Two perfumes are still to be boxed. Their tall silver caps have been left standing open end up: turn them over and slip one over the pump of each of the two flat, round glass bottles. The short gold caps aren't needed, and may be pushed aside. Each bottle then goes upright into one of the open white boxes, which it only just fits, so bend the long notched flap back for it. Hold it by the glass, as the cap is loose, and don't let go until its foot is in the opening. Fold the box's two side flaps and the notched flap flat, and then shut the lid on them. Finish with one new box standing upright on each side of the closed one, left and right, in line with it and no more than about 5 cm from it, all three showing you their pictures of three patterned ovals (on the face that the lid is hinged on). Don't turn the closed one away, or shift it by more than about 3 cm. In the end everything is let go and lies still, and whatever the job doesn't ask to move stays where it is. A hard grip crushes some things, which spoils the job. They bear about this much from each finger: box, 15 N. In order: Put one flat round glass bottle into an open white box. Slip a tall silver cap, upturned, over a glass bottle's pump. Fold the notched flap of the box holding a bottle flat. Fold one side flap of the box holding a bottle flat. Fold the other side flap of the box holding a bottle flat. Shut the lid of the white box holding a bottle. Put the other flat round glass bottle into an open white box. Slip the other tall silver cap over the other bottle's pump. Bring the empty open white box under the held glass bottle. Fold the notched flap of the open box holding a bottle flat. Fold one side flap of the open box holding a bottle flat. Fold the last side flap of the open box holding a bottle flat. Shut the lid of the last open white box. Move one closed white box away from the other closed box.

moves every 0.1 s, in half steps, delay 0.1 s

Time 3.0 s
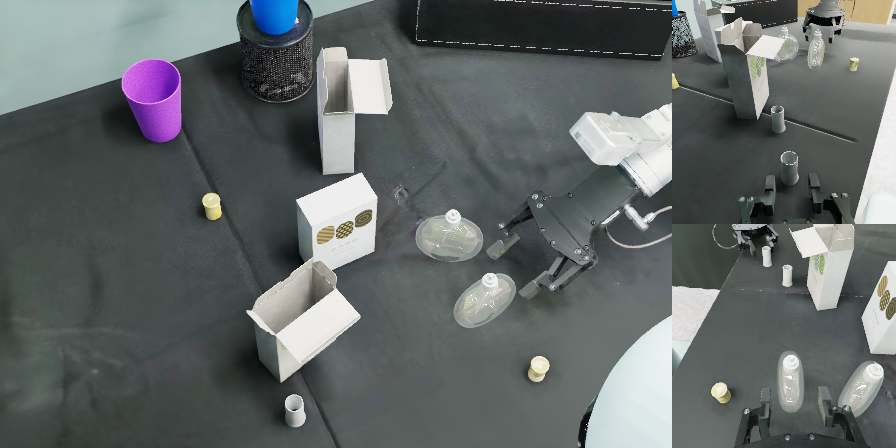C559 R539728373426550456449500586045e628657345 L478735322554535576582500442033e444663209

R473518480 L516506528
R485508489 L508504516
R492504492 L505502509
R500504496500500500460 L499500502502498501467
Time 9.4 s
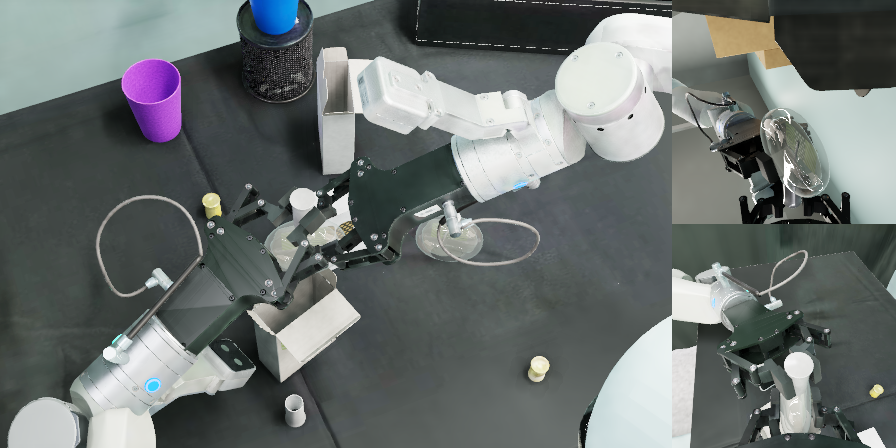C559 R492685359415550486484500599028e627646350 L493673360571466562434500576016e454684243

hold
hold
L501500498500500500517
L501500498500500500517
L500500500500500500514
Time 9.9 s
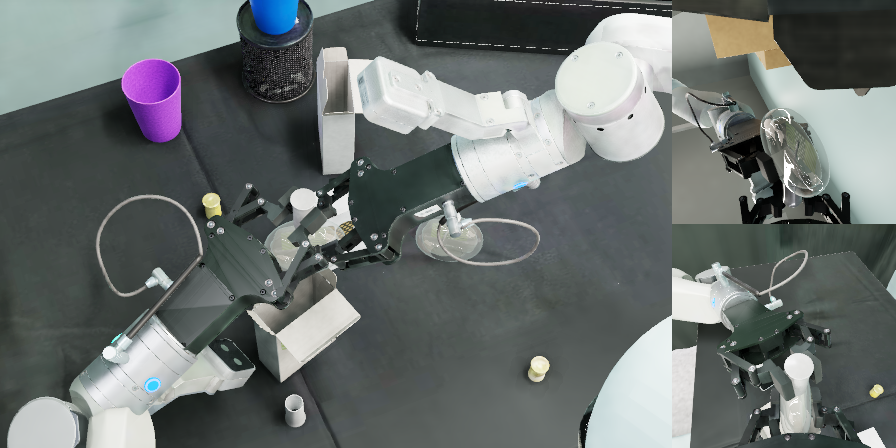C559 R492685359415550486484500599028e627646350 L493673360571466561435500576029e454684243

hold
hold
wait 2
L490502492
L483504484
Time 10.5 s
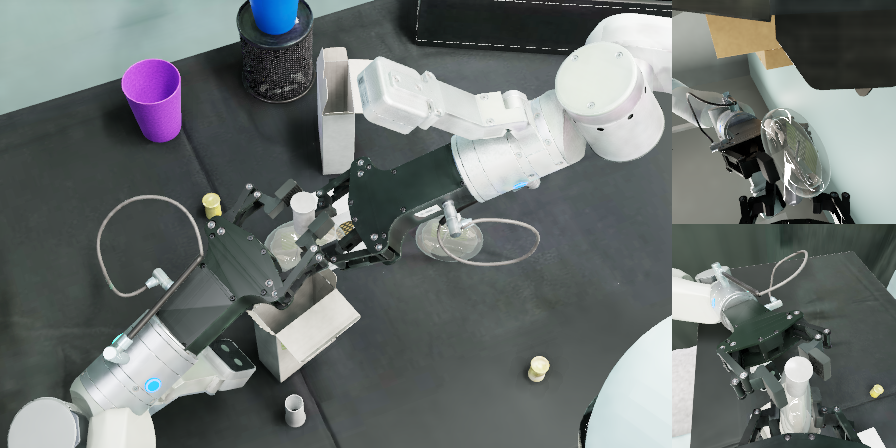C559 R492685359415550486484500599028e627646350 L493673360571466561435500576032e453683241

R504500500 L467506471491502496500
R508500501 L458506461482504491500
R533502503500496500490 L460506460463510480500
R557504504500492500490 L470506462444516473500
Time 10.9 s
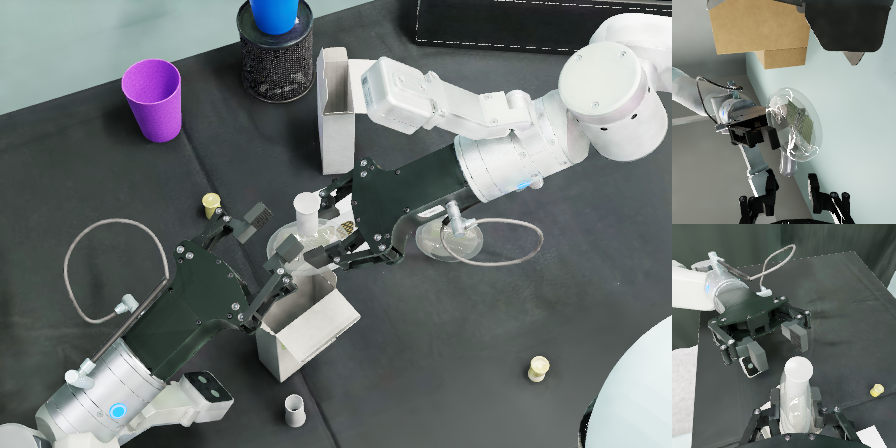C559 R497685359415550483481500598028e631644348 L485674353571470564441524577032e448678234

R590510513501490498490 L476502464435518469500e449442455
R611510514501486498490 L479502467430518465500e449436462
R621512517503486499490 L484512472428516464521
R621510517503486499490 L482516475428514464521
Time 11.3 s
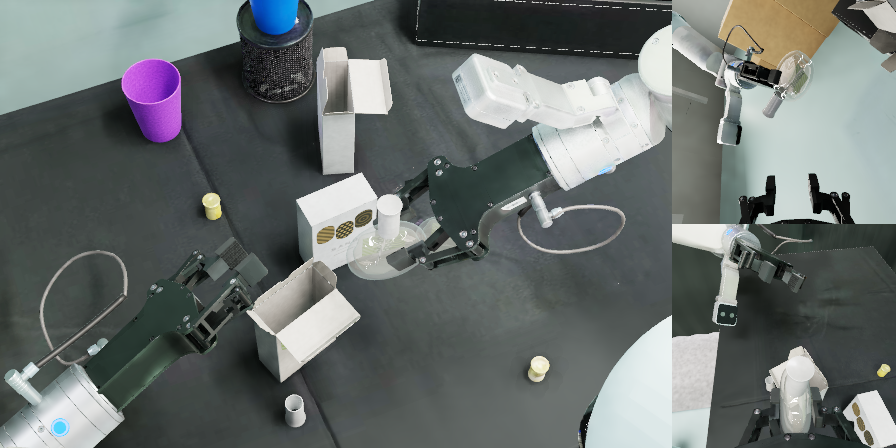C559 R515686359417550474470500596028e641641343 L480675348572483567460569561039e441669227

R615512520501488498490 L477522482428506464514
R609512519501488498490 L474530489428498466500
R581510514501492498490 L476536490425496467500
R553508513499496497490 L475536492425494467500
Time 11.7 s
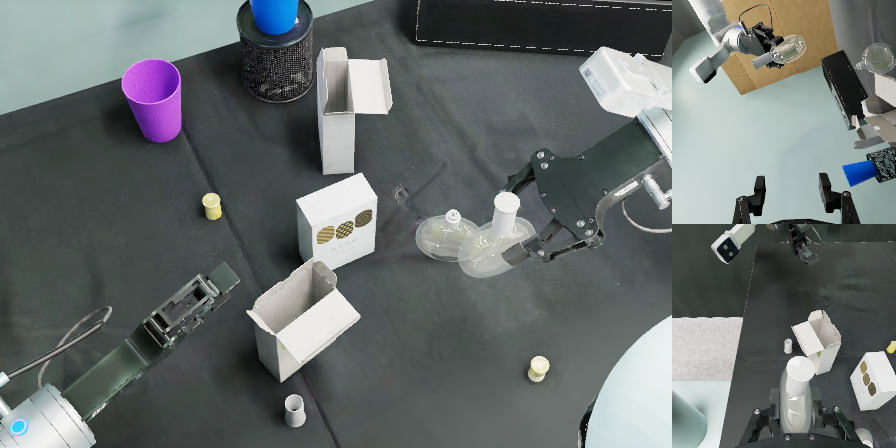C559 R536687362420550467461499592028e650638337 L475681345570502571485598513053e436661223

R526506506 L475534492427494468500
R508504506 L478536491427496468500
R502504501 L477538493427494468500
R502504501 L476540495425492467500
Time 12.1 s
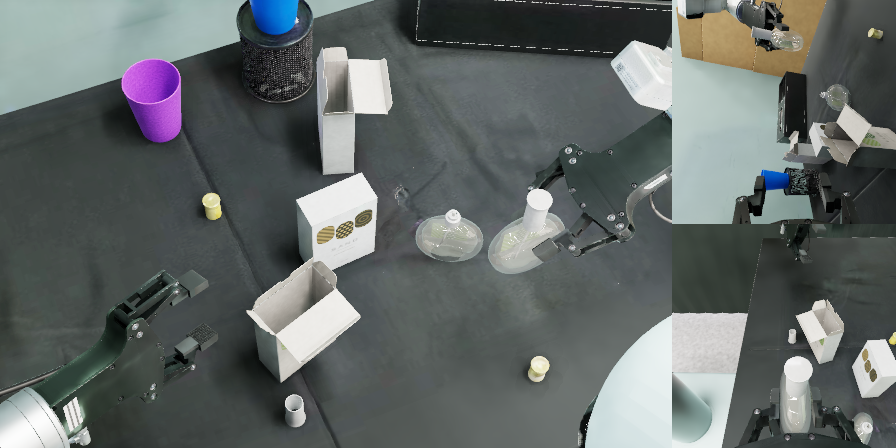C559 R539688362421551465460500592028e651637335 L471689344570522568512590459053e431652224

R502502501 L487546501426482469500
L497550507429474473500
L516556509430470475500
L525562513429466477500
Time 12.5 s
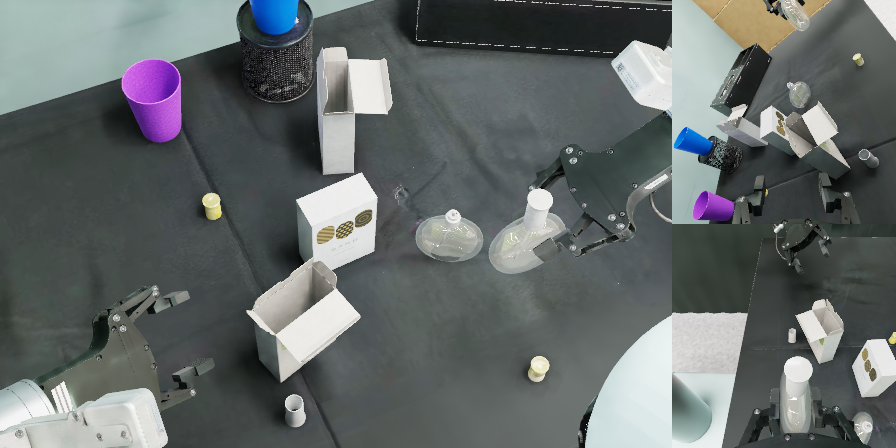C559 R539688362421551466460500592028e652637335 L468701345564544563540551424053e429650228

L535560515434466477500
L535560515437466478500
L535558519453476483500
L538556524469484487500
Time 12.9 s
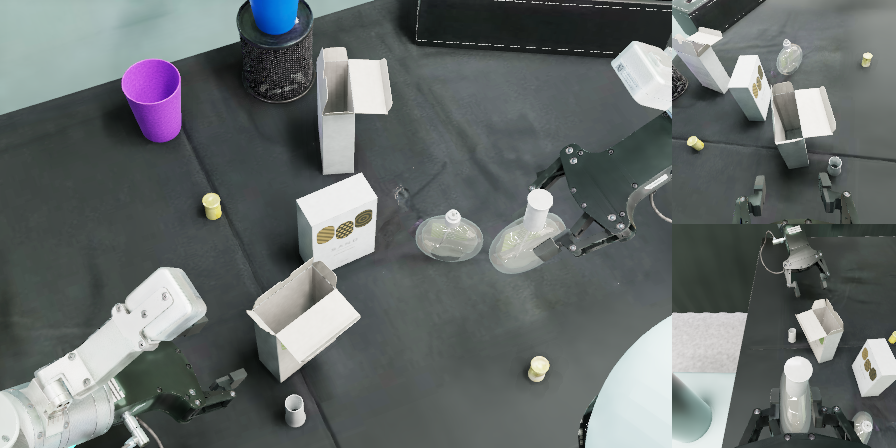C559 R539688362421551466460500592028e652637335 L474714347557562553563508423053e430656235

L529544523483492493500
L523530518
L509516510
L505506504
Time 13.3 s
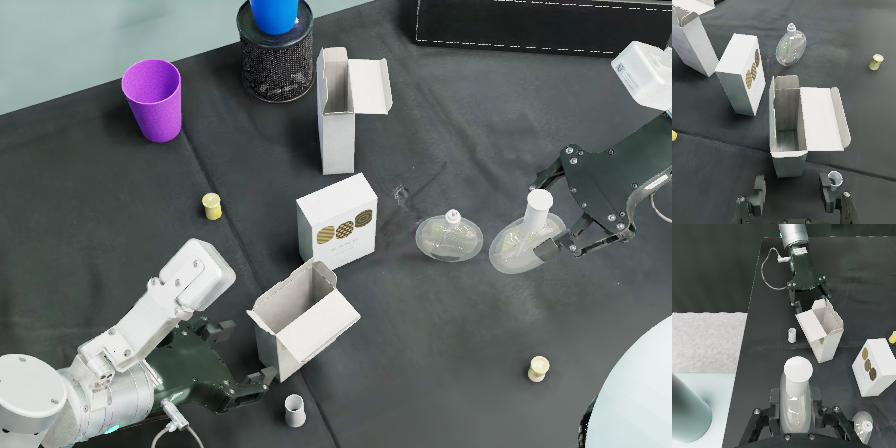C559 R539688362421551466460500592028e652637335 L478721350557565550566500425053e433661241

hold
hold
L506506507500498500495
L512512514500498500495
L522526520500500500494
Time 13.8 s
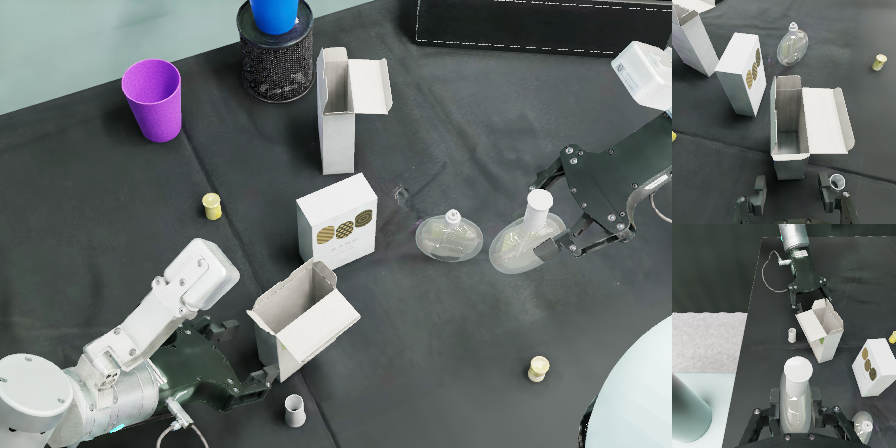C559 R539688362421551466460500592028e652637335 L479723352557565551566500425049e434663242

L528534527
L531530526
L528524522
L516514513
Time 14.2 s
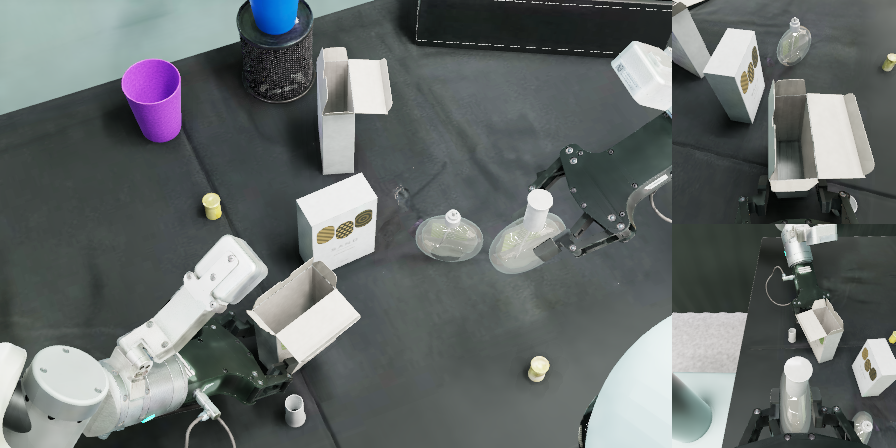C559 R539688362421551466460500592028e652637335 L484729356557565551566500425046e437667246

L510506506
L502502505501498498495
L501502503501500498495
L500500500500500500494
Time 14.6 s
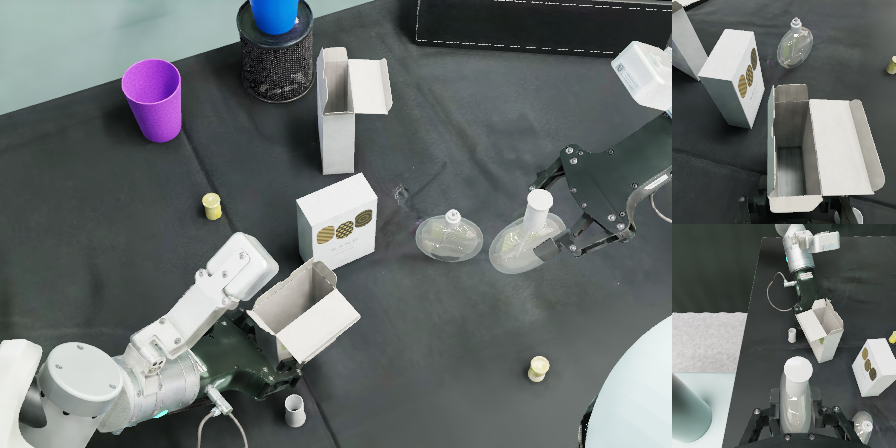C559 R539688362421551466460500592028e652637335 L485730357557564551567500425042e438668248

L502500501500500500494
L502498501500500500494
L502498501500500500494
L500500500500500500494
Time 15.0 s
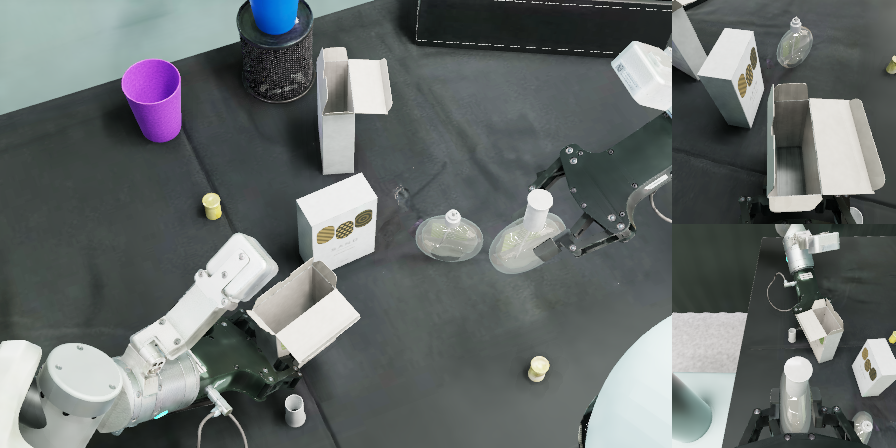C559 R539688362421551466460500592028e652637335 L485730357557564551567500425036e438669248

L500500500500500500495
L500500500500500500495
L500500500500500500507
hold
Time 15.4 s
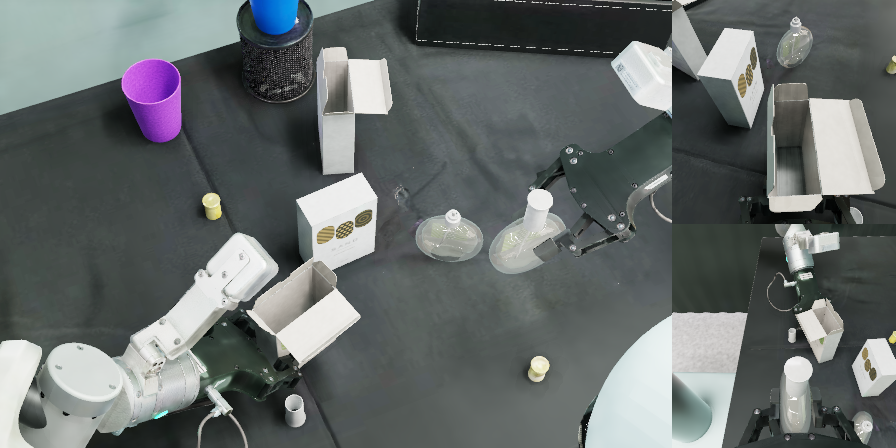C559 R539688362421551466460500592028e652637335 L485730357557564551567500425036e438669248

hold
hold
L502488501
L504476500
L523464497500512500500
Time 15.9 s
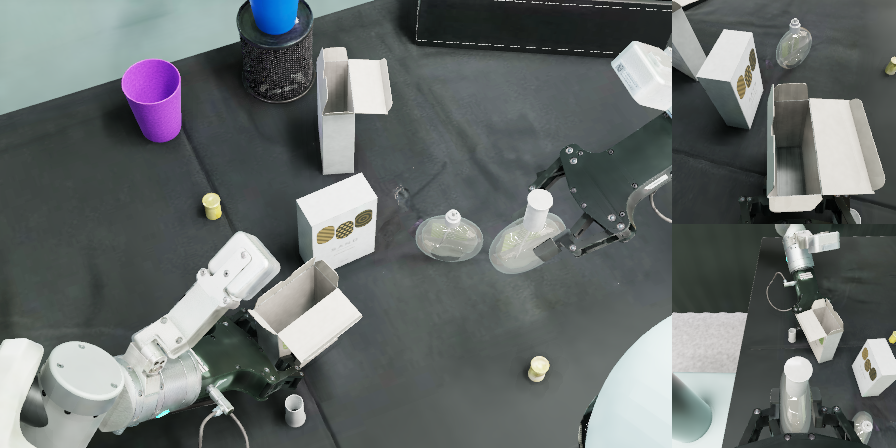C559 R539688362421551466460500592028e652637335 L486728357557564551567500425036e437668249

L541464491500524500500
L566478488502534501500
L583494487502540501500
R488504497 L569512490500532500500
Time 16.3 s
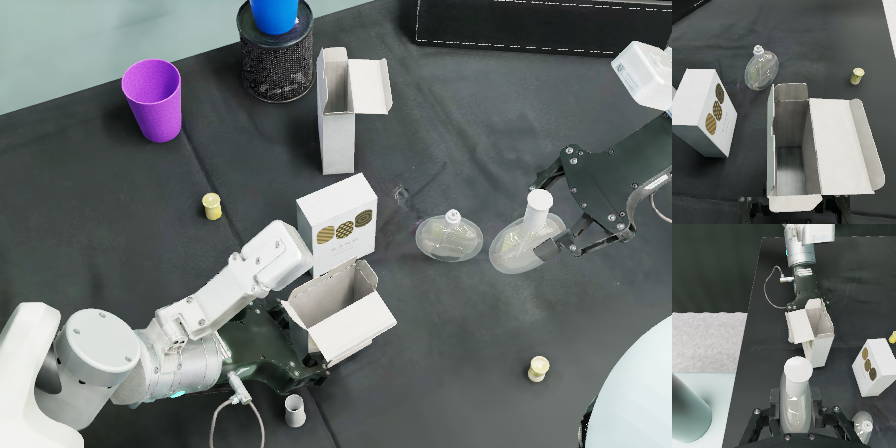C559 R539688362421551466460500592028e651638336 L498724354567565537548500412036e438668253

R475506492 L545522495500522500500
R446508478 L519528495498510499500
R423512471 L507528499
R411516463 L501520498
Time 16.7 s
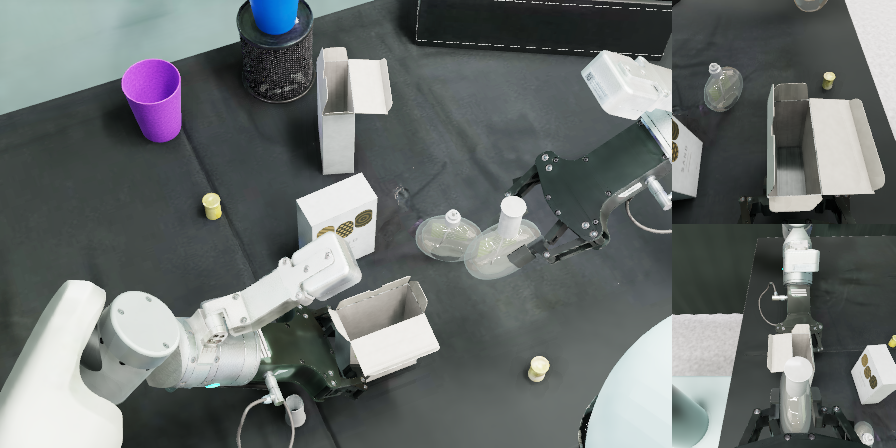C559 R529690360421551467461500592028e647639339 L503728354570565530540500408036e440669258

R409518463 L502512496
R425518467 L501504498
R442520474
R465518485
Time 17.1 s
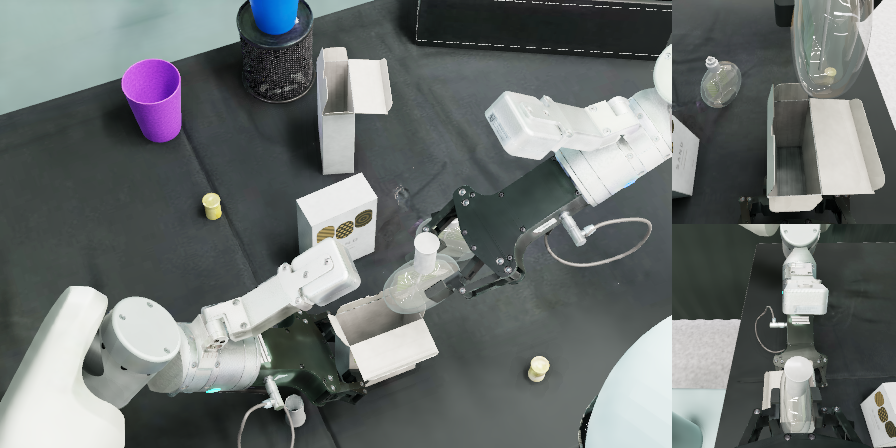C559 R514694354421551466460500592028e639643344 L504729354570565530540500408036e441670258

R480512492
R490506498
R496502500
hold
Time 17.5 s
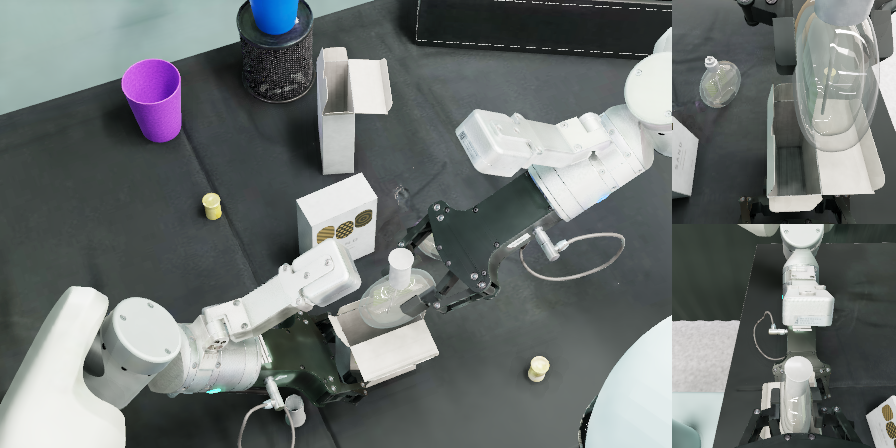C559 R512695353421551466460500592028e636645346 L504729354570565530540500408036e441670258

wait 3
R497508501
R496516500
R493522501
R490526504
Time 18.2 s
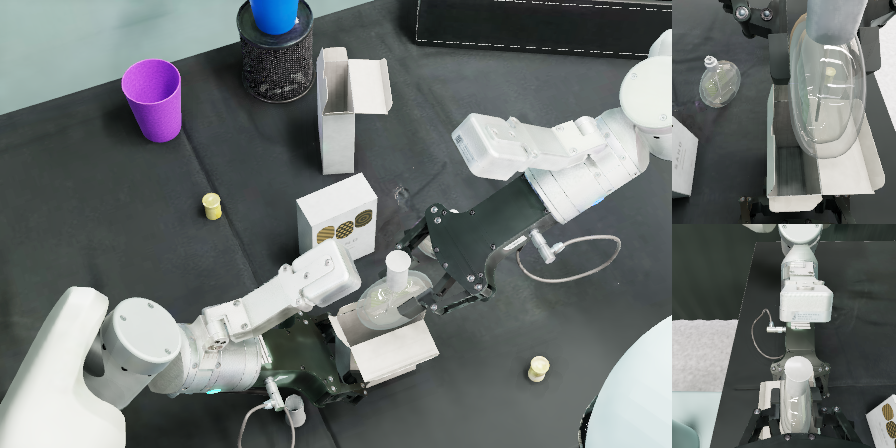C559 R511698353421551466460500592028e635646346 L504729354570565530540500408036e441670258

R487522510
R486516514
R487506521
R488502523
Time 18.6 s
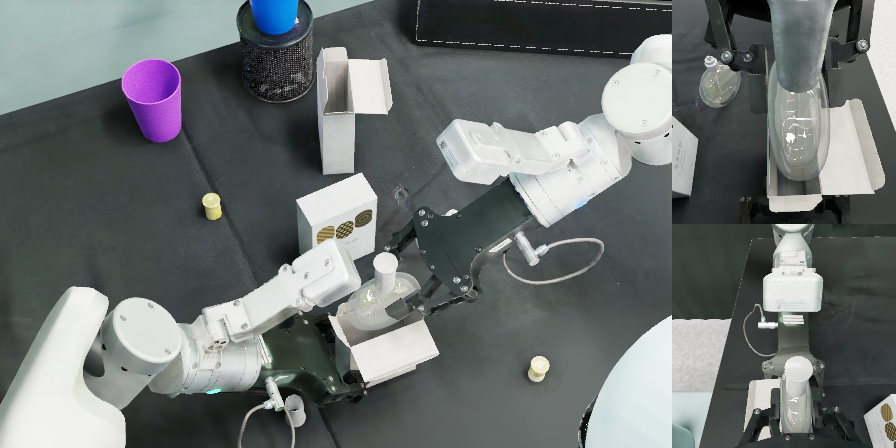C559 R508702356421551465460501592028e631647347 L504729354570565530540500408036e441670258

R487498525
R488494523
R492492518
R496494509
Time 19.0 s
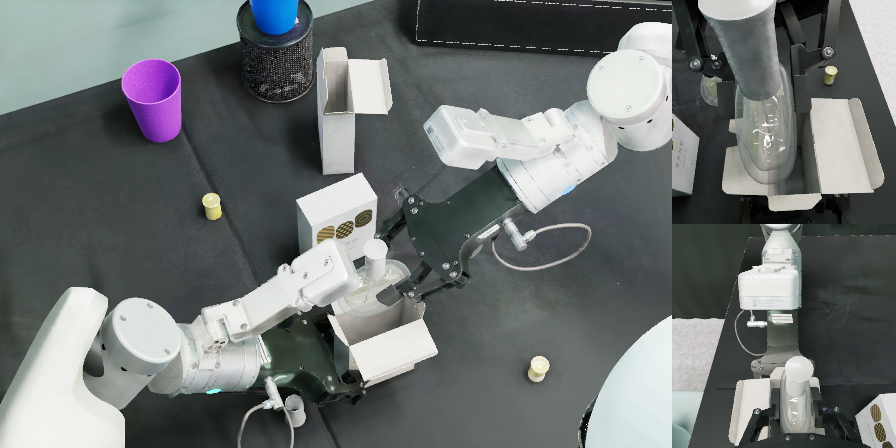C559 R507702360421551466460501592028e629648348 L504730354570565530540500408036e441670258

R501494492
R505494483
R508500480
R510504480
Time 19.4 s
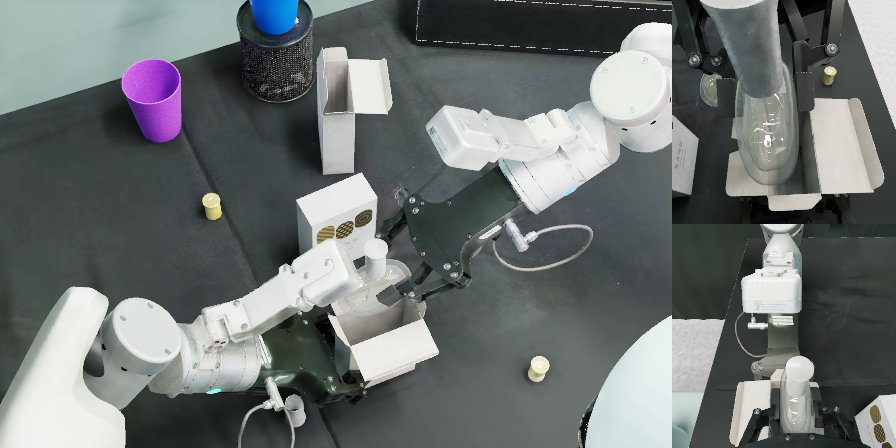C559 R508702357421551466460500592028e630648348 L504729354570565530540500408036e441670258

R507512488
R502520496
R500522500
R500520500
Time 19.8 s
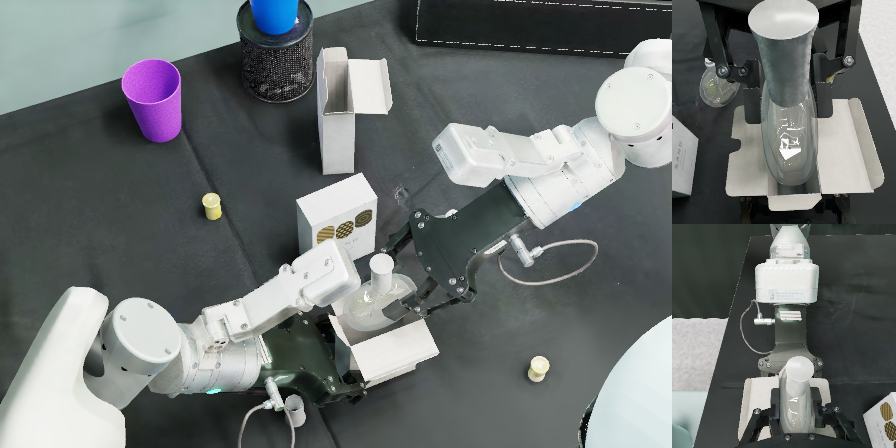C559 R508705356421551466460500592028e631648347 L504729354570565530540500408036e441670258

R500516500
R500510500
R498510499
R498512499
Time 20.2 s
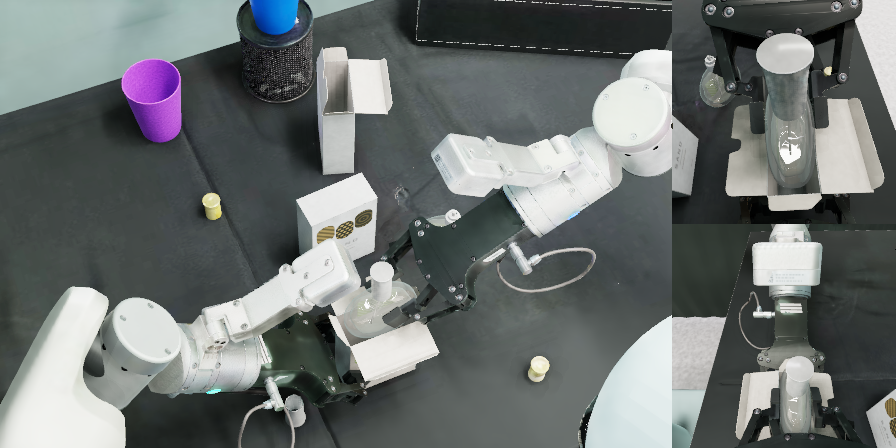C559 R508707356421551466460500592028e630649347 L504729354570565530540500408036e441670258

R500514500
R500510500
R500506500
hold
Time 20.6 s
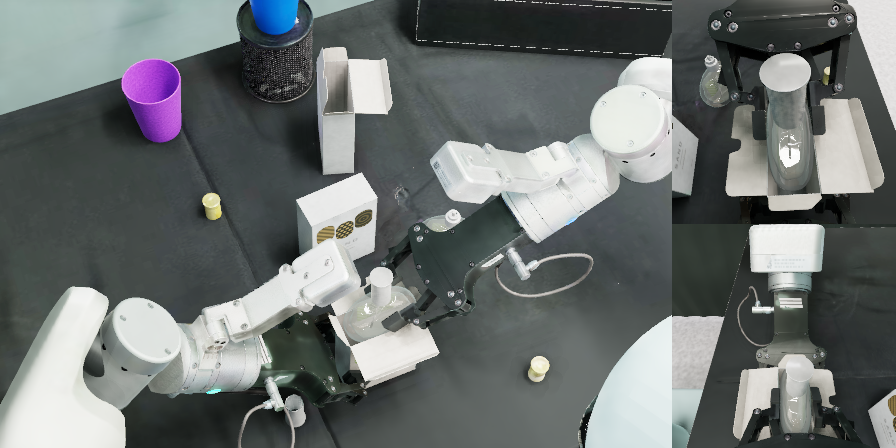C559 R508709356421551466460500592028e630650347 L504729354570565530540500408036e441670258

hold
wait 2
R498500499500500500514
R500500500500500500511
R500500500500500500509
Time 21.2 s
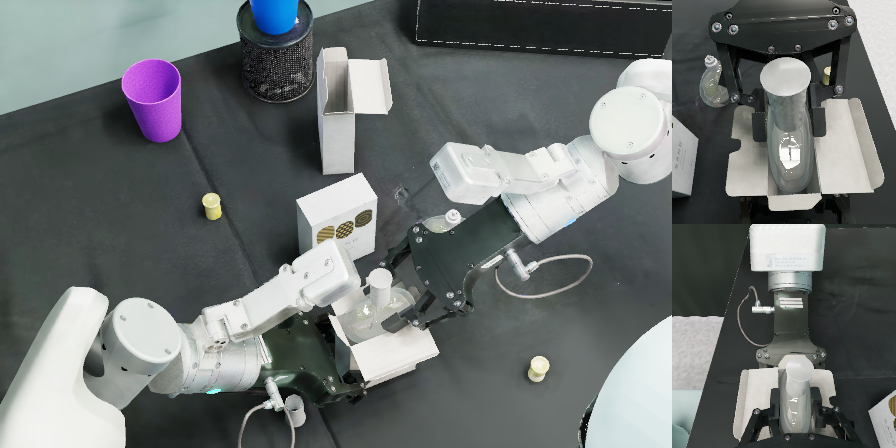C559 R508709356421551466460500592037e630650347 L504729354570565530540500408036e441670258

hold
hold
hold
hold
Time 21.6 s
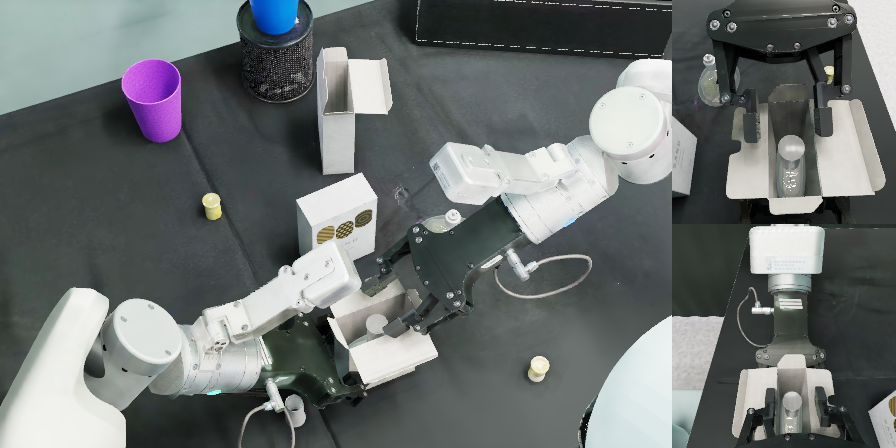C559 R508709356421551466460500592038e629650348 L504730353570565530540500408036e441670258

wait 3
R484488508505500487533
R467476517511500472533
R434462514519498465521
R414466508524498458505
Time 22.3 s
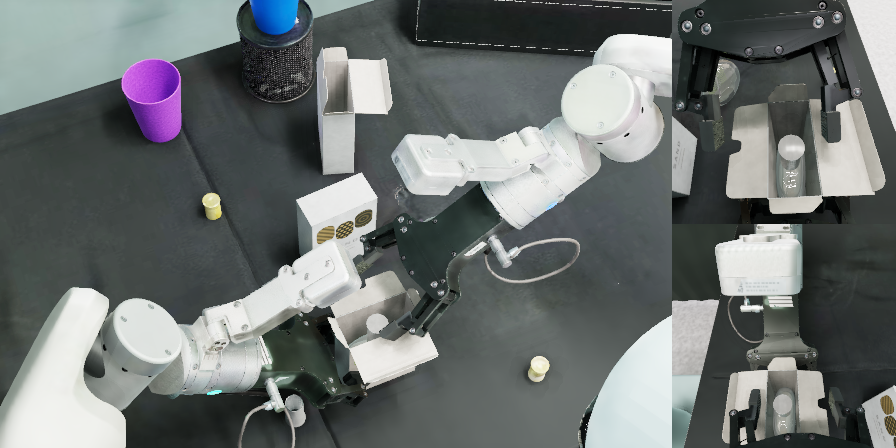C559 R503708359432567470462502592069e620646351 L504730353570565530540500408036e441670258

R418482501521496465500
R430498497515496474500
R462522497508498486500
R480530496
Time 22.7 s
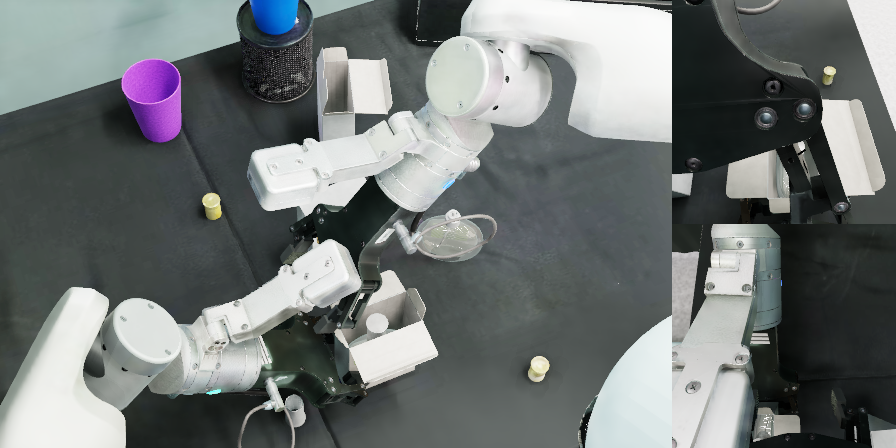C559 R489707358447582477460500592070e603641356 L504730353570565530540500408036e441670258

R501530503501500498500
R506520500500500496500
R515502506502500494500
R522492509
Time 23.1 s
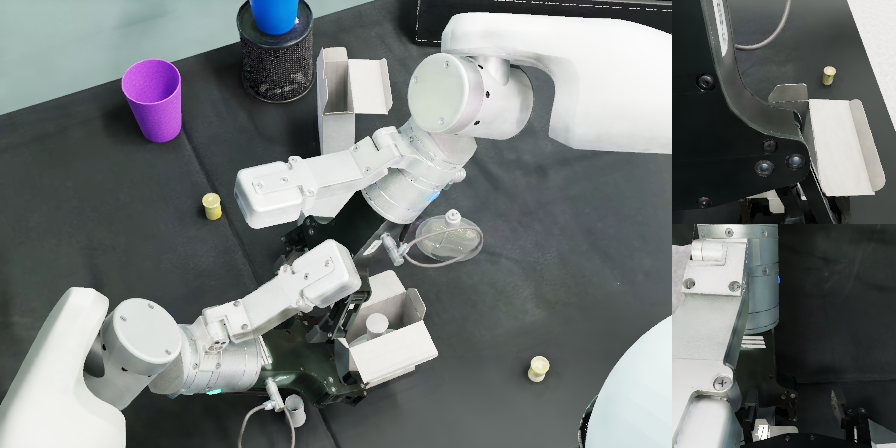C559 R490711359449583478460500592070e602641356 L504730353570565530540500408036e441670258

R527492513
R529496514
R524506510
R520514510
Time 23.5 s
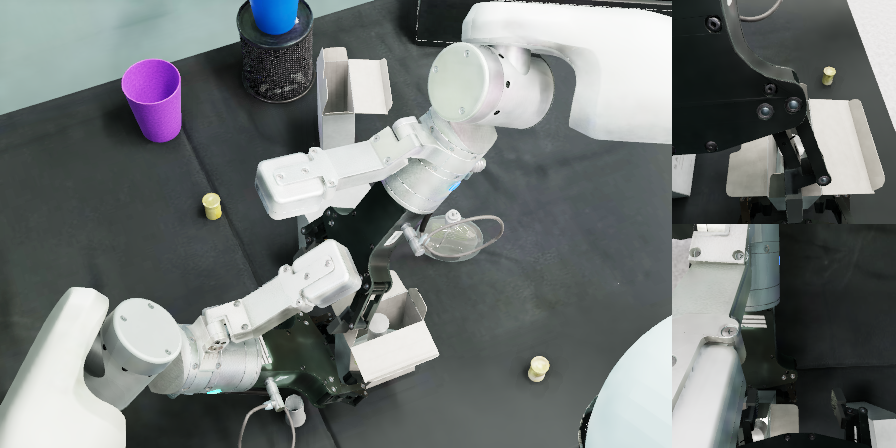C559 R496711361449584478460500592070e605640356 L504730353570565530540500408036e441670258

R513512505
R508508501
R517494505497500501500
R527478509496500505500
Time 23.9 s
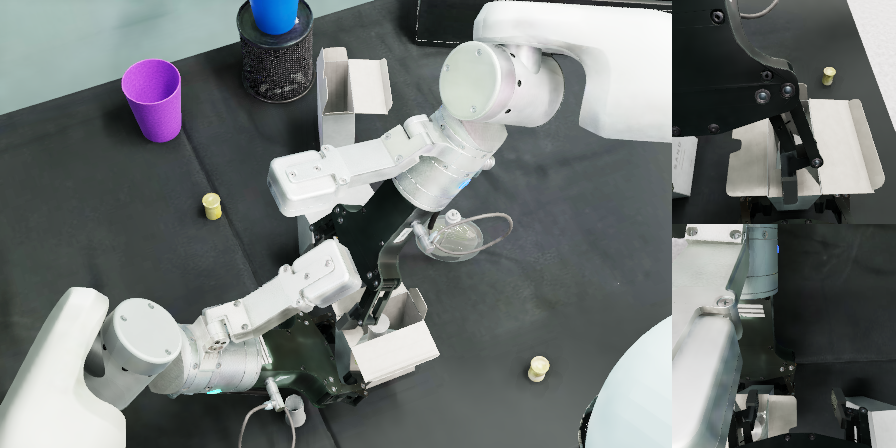C559 R498711362449583478460500592070e609640356 L504730353570565530540500408036e441670258

R547468522495500511500
R564462529495500517500e580504483
R578478537492502518500e588512476
R581494535490502520500
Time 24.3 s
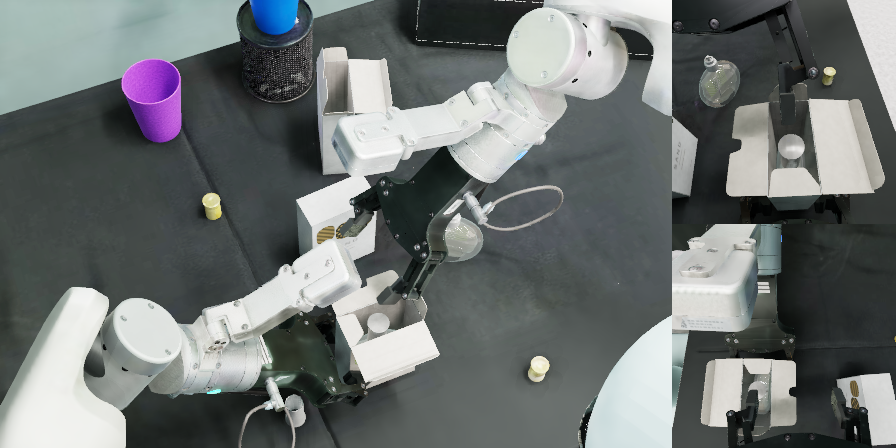C559 R511705368439574473459499591070e621641353 L504730353570565530540500408036e441670258

R565514527493502512500
R545526521497504507500
R517532505
R506538502
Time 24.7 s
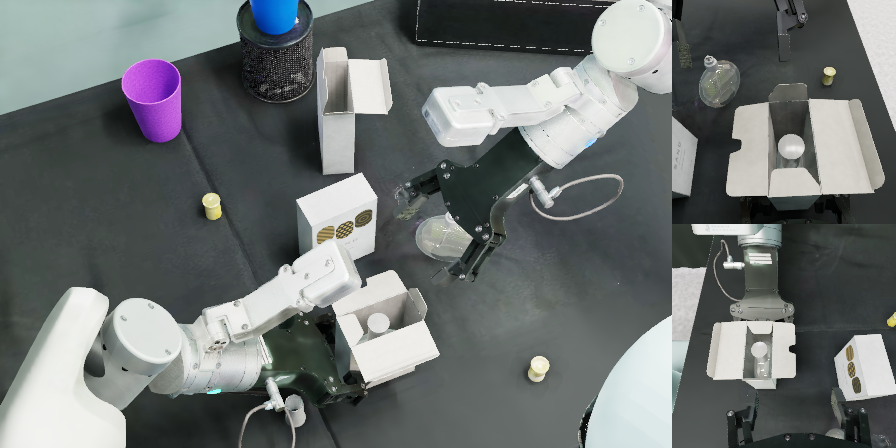C559 R518708371434570473461499592070e628643350 L504730353570565530540500408036e441670258

R485520489
R470504483
R462496482
R460494481
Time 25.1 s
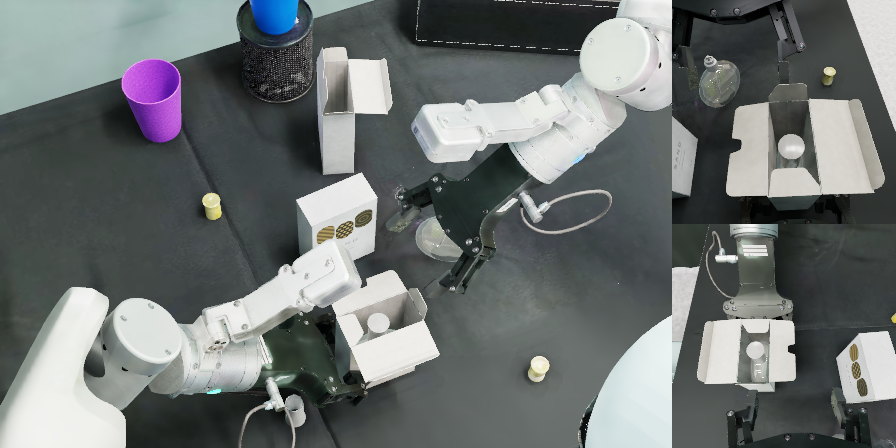C559 R514711369435571473461500592070e626644351 L504730353570565530540500408036e441670258

R467502484
R475508487
R486510492
R494506493
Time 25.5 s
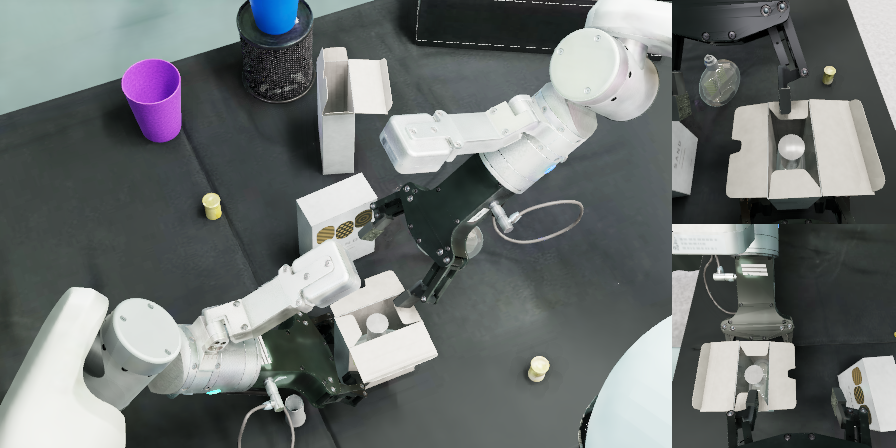C559 R509711367434570473461499592070e622645352 L504730353570565530540500408036e441670258

R500506496
R500506496
R500506496
R500506496
R502506496
R502506496
R500506496
R500506496
R508496492497498503500
R515484491494500508500
R538482481490500520500
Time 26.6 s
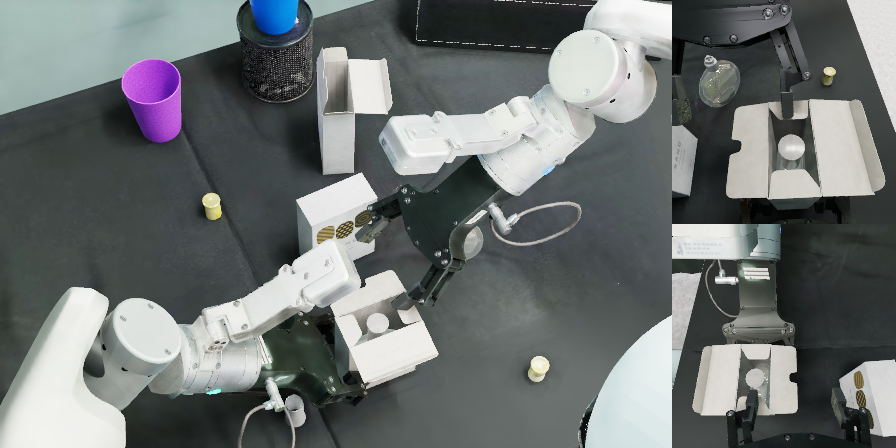C559 R510710366433568471460500592070e625646350 L504729353570564530539500408036e441670258

R555482471489500528500
R548496479491502516500
R538512481493502512500
R535516478492500520500
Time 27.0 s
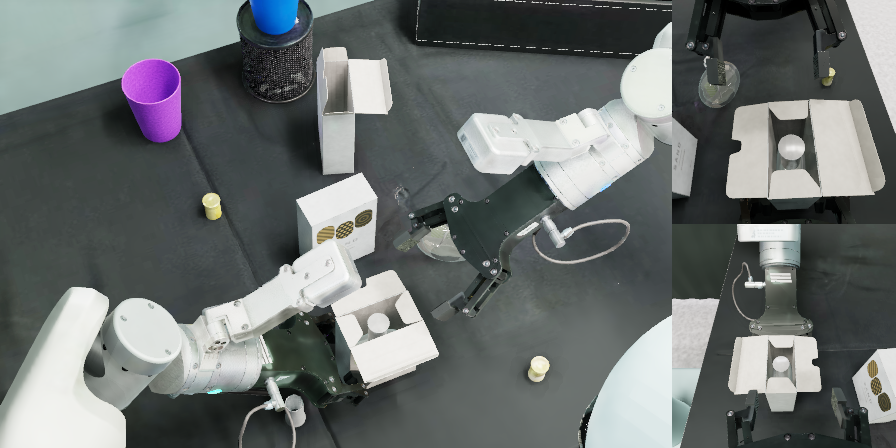C559 R519708361422553467460498592070e635648345 L504729353570565530539500408036e441670258

R528544484492500510500
R510562491
R489544489
R481528488
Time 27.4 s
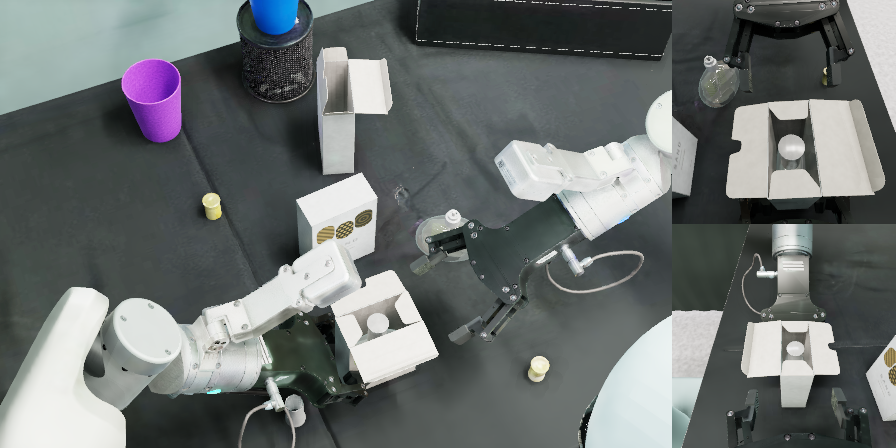C559 R520717359421550466461500592070e635651344 L504730353570565530540500408036e441670258

R473510487
R470502483
R479482487
R489466491
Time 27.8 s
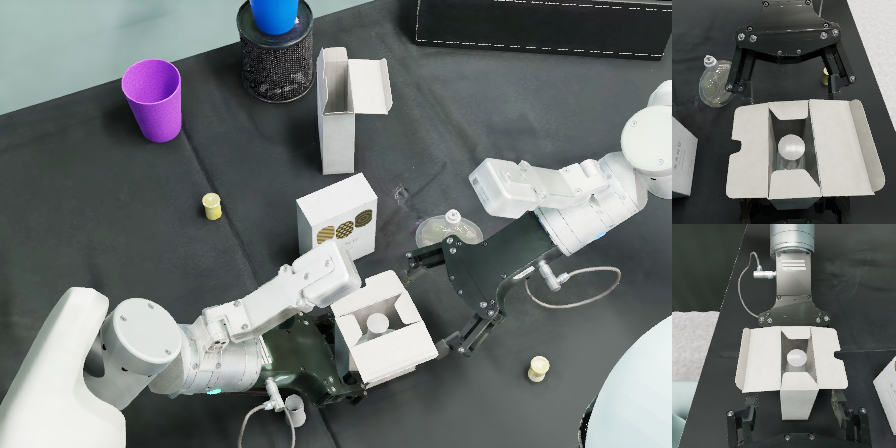C559 R516716357421551465460501592070e633652345 L504730353570565530540500408036e441670258

R491456501
R492456503
R493470497501500503492
R492482494501500503492e503504497
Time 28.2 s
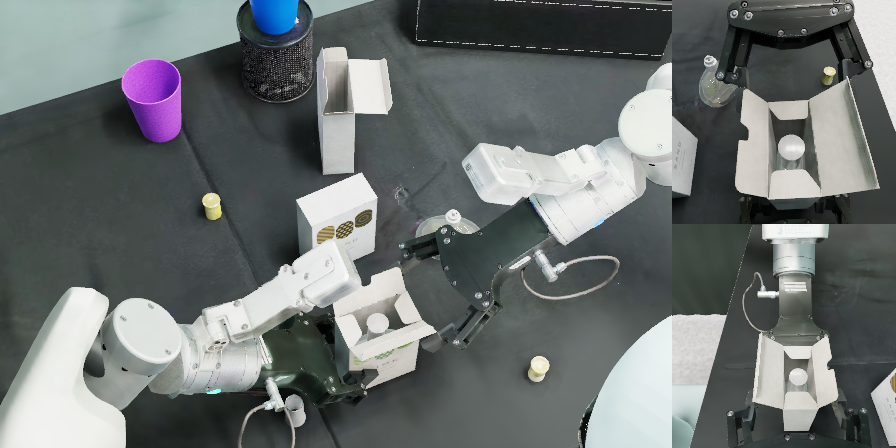C559 R514710357420550466461500592068e634650345 L504730353570565530540500408036e441670258

R496492490500500500484
R499498487500500500484
R502504486500500500484
R504508486500500500484
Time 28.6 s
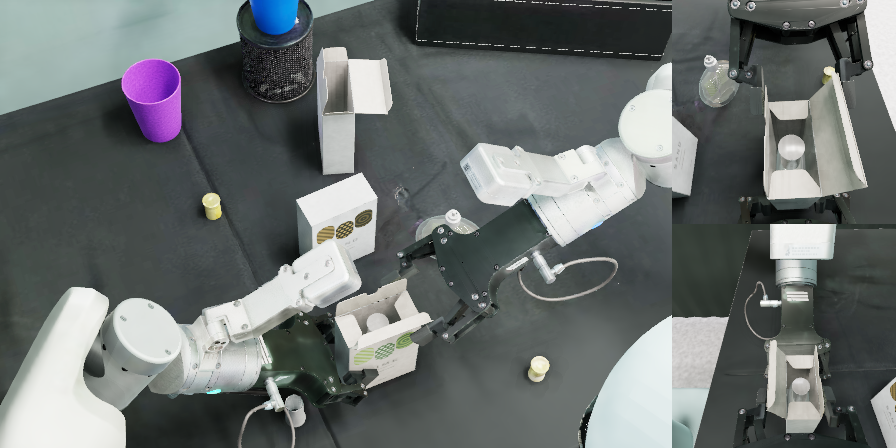C559 R513709355420550466461500592047e635651344 L504730353570565530540500408036e441670258

R503508488500498500484
R503510493500498500487
R502512496500500500493
R501512498
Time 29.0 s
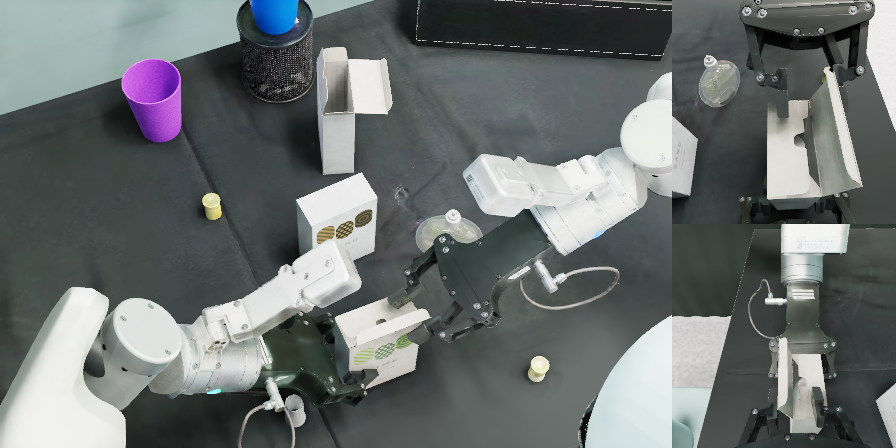C559 R514710354420550466461499592029e635651344 L504730353570565530540500408036e441670258

R501508498
R501506498
R501506498
R501506498
R502506496
R502506496
R502506496
R502504496
R502504496
R498494504499498497540
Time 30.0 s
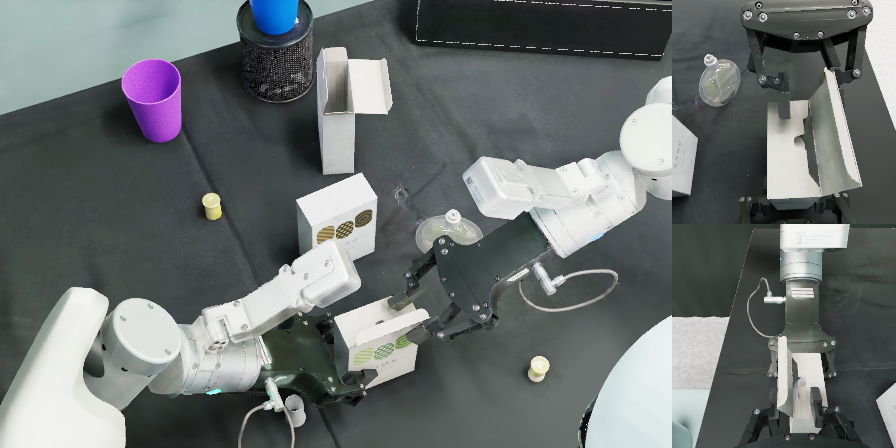C559 R514711354420549466461499592029e635651344 L504730353570565530540500408036e441670258

R495484511499498497540
R491482527500502500530
R486482533501502503511
R481488540
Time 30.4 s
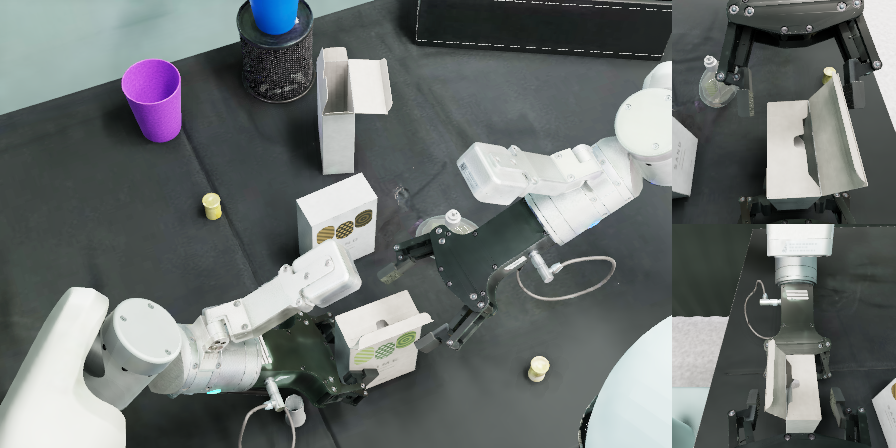C559 R513709357421550466461501592069e633651345 L504729353570565530540500408036e441670258

R479490541
R486490529
R489492521
R489492521
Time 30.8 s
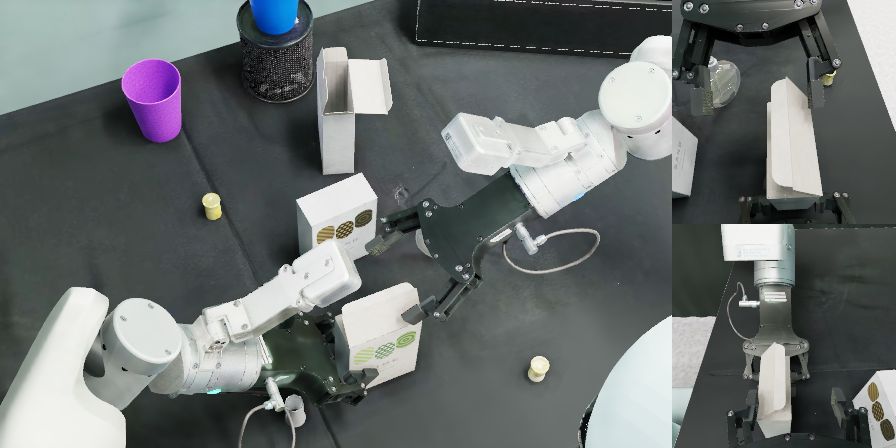C559 R510708363421550466461500592070e629651347 L504729353570565530540500408036e441670258

R491492516
R493496512
R493502512
R493502512
